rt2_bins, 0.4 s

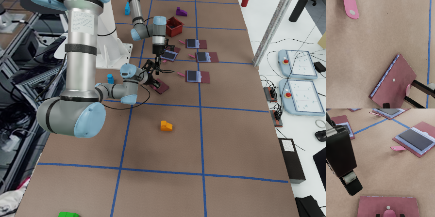R 338 -274 44, 44 47 -76, 74 -68 0, 31. L 330 -198 54, -1 -61 -80, -1 -80 61, 0. Camera 407 -1153 1001, -2 59 -81, 100 6 1

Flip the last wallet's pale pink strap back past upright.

0 138 139 125 97 157 125 164 128 145 134 129 129 130 255
